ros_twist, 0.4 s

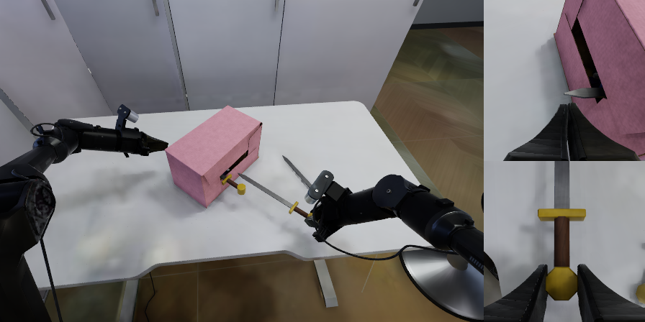R 257 -198 72, 34 35 -87, 73 -68 1, 22. L 494 180 105, 34 -77 -55, -78 -55 29, 0. Camera -15 -10 607, 65 -5 -76, -7 -100 0

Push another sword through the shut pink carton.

right_twist: {linear: {x: 0.003, y: -0.001, z: 0.002}, angular: {x: 0.00, y: 0.00, z: 0.00}}
right_gripper: {position: 0.000}
left_twist: {linear: {x: 0.000, y: 0.000, z: 0.000}, angular: {x: 0.00, y: 0.00, z: 0.00}}
left_gripper: {position: 0.000}
